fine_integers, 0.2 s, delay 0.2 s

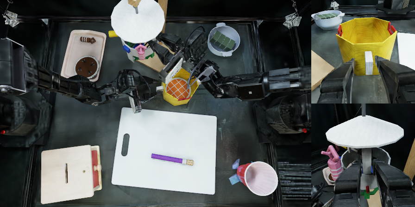R 174 1 266, 64 77 -1, 77 -64 1, 13. L 105 -17 66, 21 -96 -18, -98 -22 0, 33. Camera -117 2 721, 24 -2 -97, -1 -100 1
17356,136,26576,-17094,-8133,-17015,1338,10499,-1706,6551,15190,-12151,12585,3324

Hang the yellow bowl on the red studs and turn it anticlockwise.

17366,132,26568,-17085,-8124,-17009,0,10284,-2083,6077,15198,-12281,12545,2991
